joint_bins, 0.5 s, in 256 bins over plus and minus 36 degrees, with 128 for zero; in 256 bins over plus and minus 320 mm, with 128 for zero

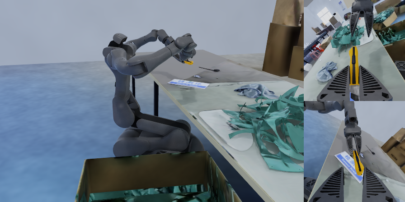R joints 2 -61 -67 -111 55 -11 63, 173 66 261, -8 88 -46, 83 32 46, 58. L joints 152 64 -96 -142 -58 30 -46, 150 209 223, 64 -61 -46, -76 -43 -48, 26. Base. Camera 322 -1764 619, -20 92 -34, 98 21 0

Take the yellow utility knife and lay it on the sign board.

128 128 128 128 128 128 128 128 113 78 168 113 76 192 216 0 128 128 128
